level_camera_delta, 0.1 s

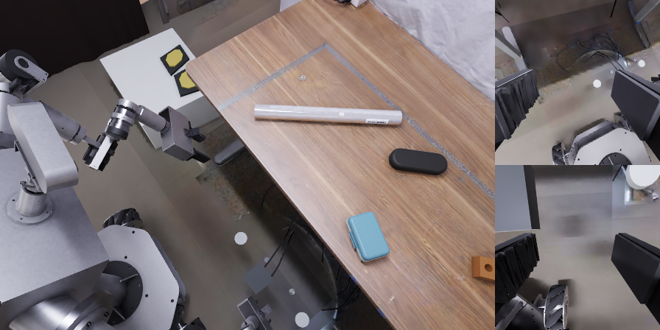R 51 1346 -46, 19 97 13, 55 0 -83, 72. L -147 945 451, 53 85 0, 23 -14 -96, 72. Base. Camera 890, 0 92 38, 100 0 0

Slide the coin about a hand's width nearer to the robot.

R500500500500500500500 L519458498502502493493 B500500500
